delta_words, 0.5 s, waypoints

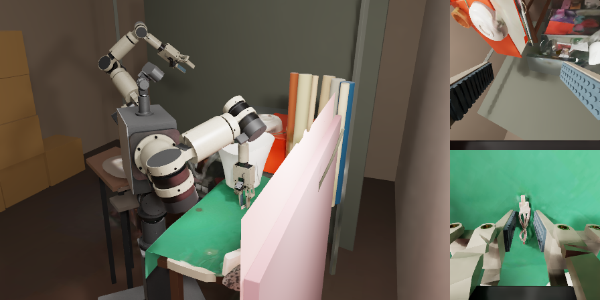R 83 750 1392, 4 100 7, -82 -1 57, 23. L -188 270 1989, 71 63 31, -62 36 70, 76. Camera 766, 0 34 94, 100 0 0

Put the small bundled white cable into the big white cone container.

R right 1 near 1 tipaway 0 close 23
